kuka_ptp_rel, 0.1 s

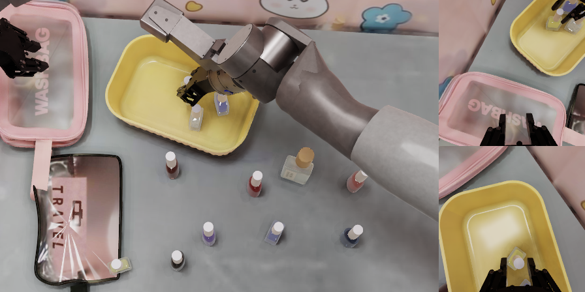R joints 80 3 -101 -56 77 46 9, 530 118 64, 23 40 -89, 87 -49 0, 29. L joints -94 63 107 -73 -44 26 -58, 519 354 137, 24 -40 -88, -86 -51 0, 29. Camera 147 30 966, 30 3 -95, 10 -99 0

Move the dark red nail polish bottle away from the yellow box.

R: PTP_REL {A1 0.79, A2 1.25, A3 1.17, A4 -3.04, A5 1.40, A6 1.64, A7 -2.25}
R: GRIP(29.7)
L: GRIP(30.0)
